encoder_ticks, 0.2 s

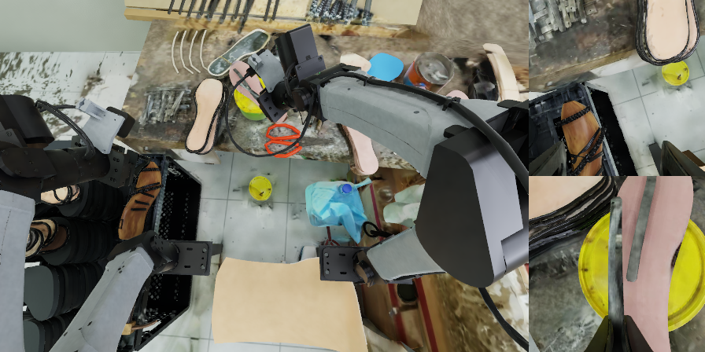R joints 27 102 67 -15 -15 -15, 387 11 112, 42 51 -75, 75 -66 -4, 8. L joints 26 54 47 -58 17 42, 213 287 161, 48 -9 -87, -33 -94 -8, 60. Camera 51 -19 586, 28 4 -96, 3 -100 -4
2358,3213,2806,1874,1874,1879,8,2340,2661,2579,1383,2243,2529,60

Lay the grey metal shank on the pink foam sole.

2382,3233,2820,1931,2001,2003,3,2388,2614,2553,1366,2116,2435,60
